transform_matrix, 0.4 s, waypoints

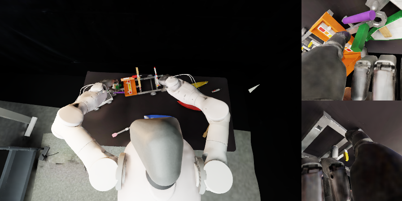R 563 -21 71, -4 2 -100, -96 -29 3, 29, tips -43 -79 193, -40 -118 197, -20 -80 98, 0 -81 92, 18 -88 81. L 546 315 78, 6 -33 -94, 97 25 -2, 34, tips -43 76 191, -41 123 197, -16 79 100, 3 80 94, 21 85 83. Camera 67 45 1156, 34 1 -94, 4 -100 0
right matrix: 0.290 -0.956 -0.037 0.563 -0.956 -0.291 0.024 -0.021 -0.034 0.029 -0.999 0.071; gripper: 0.029; thumb: -0.043 -0.079 0.193; index: -0.040 -0.118 0.197; middle: -0.020 -0.080 0.098; ring: 0.000 -0.081 0.092; little: 0.018 -0.088 0.081
left matrix: -0.242 0.968 0.063 0.546 0.909 0.249 -0.333 0.315 -0.338 -0.023 -0.941 0.078; gripper: 0.034; thumb: -0.043 0.076 0.191; index: -0.041 0.123 0.197; middle: -0.016 0.079 0.100; ring: 0.003 0.080 0.094; little: 0.021 0.085 0.083

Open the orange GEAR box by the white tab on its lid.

right matrix: 0.290 -0.956 -0.038 0.564 -0.956 -0.291 0.025 -0.021 -0.035 0.029 -0.999 0.071; gripper: 0.030
left matrix: -0.241 0.968 0.064 0.547 0.909 0.248 -0.334 0.315 -0.339 -0.022 -0.941 0.071; gripper: 0.000; thumb: -0.038 0.085 0.188; index: -0.037 0.110 0.193
